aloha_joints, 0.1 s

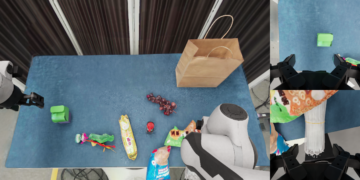R joints -1 -15 -2 -170 1 135 -38, 227 -258 86, -35 4 -94, -18 -98 3, 75. L joints -5 -21 24 -147 11 127 -42, 390 386 240, 0 0 -100, 13 -99 0, 85. Camera 206 -22 857, 38 3 -92, 2 -100 -2
[-0.096, -0.369, 0.421, -2.571, 0.192, 2.221, -0.730, 0.99, -0.023, -0.259, -0.037, -2.969, 0.011, 2.352, -0.657, 0.88]

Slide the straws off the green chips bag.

[-0.096, -0.369, 0.421, -2.571, 0.192, 2.221, -0.730, 0.99, -0.007, -0.242, -0.052, -2.974, 0.045, 2.386, -0.688, 0.88]
